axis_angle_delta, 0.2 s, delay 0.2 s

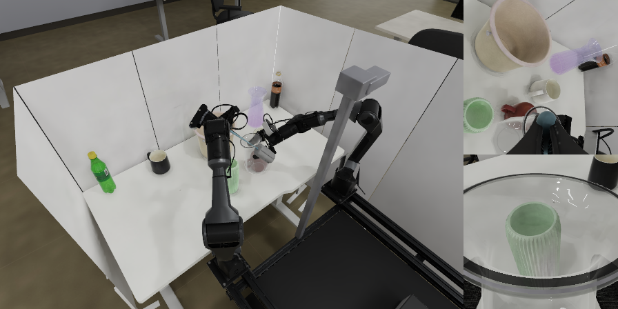R 266 -11 228, 30 83 -47, 93 -37 -5, 76. L 255 144 441, 63 -49 -60, 8 -74 67, 2. Camera -351 527 1049, 57 -39 -72, -57 -82 0

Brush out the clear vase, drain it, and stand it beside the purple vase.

right position: 0.1 0.3 1.3; rotation: 0.97 -0.22 0.00 2.0; gripper: 3.6
left position: 2.3 -2.5 8.3; rotation: 0.40 -0.81 -0.43 21.8; gripper: 0.0
